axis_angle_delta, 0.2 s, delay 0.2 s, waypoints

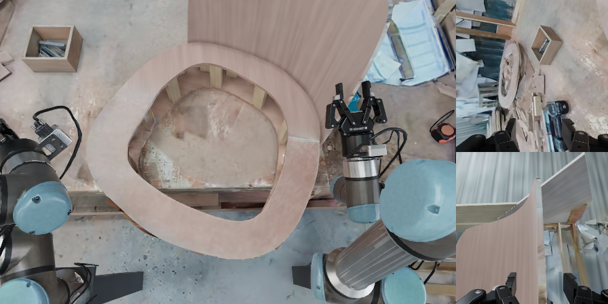R 461 -337 397, 93 8 36, 8 -100 0, 60. L 356 432 395, 63 61 -49, -35 -34 -87, 59. Camera 80 -16 999, 34 -3 -94, -3 -100 2

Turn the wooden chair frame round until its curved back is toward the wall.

right position: 0.0 0.0 -0.9; rotation: 0.17 -0.98 -0.06 3.1; gripper: 6.0
left position: 0.0 0.1 0.0; rotation: -0.33 0.07 0.94 0.8; gripper: 5.9
